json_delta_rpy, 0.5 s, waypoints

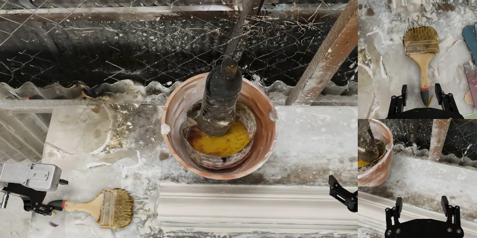R 462 -326 199, 79 20 -58, 26 -97 1, 71. L 456 257 86, -4 -51 -86, -100 9 0, 50. Camera 298 -3 856, 40 0 -92, 0 -100 0

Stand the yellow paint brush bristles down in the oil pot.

{"left": {"position": {"x": -5.9, "y": 12.2, "z": -10.0}, "rotation": {"roll": 0.9, "pitch": 0.0, "yaw": -1.6}, "grip": 0.72}}
